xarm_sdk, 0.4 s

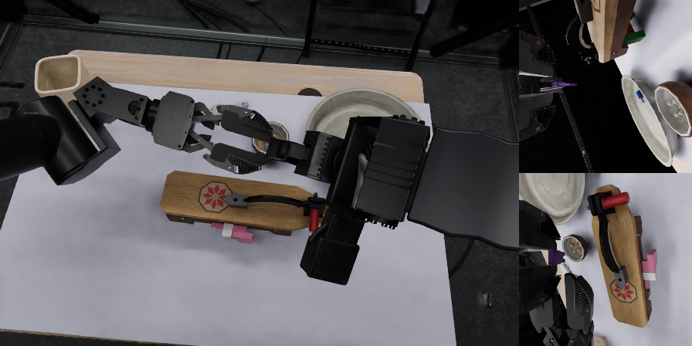R 435 -5 204, 44 34 -83, 4 91 40, 19. L 449 37 196, -17 -97 -16, 89 -22 40, 22. Camera 155 21 759, 41 3 -91, 7 -100 0
right.set_servo_cartesian([434.7, -5.1, 204.2, 154.1, 23.0, 166.5])
right.set_gripper_position(198)
left.set_servo_cartesian([448.7, 37.5, 196.2, 112.1, 64.6, 10.3])
left.set_gripper_position(224)

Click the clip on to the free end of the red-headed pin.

right.set_servo_cartesian([434.6, -5.1, 204.3, 154.0, 23.0, 166.3])
right.set_gripper_position(0)
left.set_servo_cartesian([450.5, 45.5, 195.6, 112.5, 64.6, 11.0])
left.set_gripper_position(231)
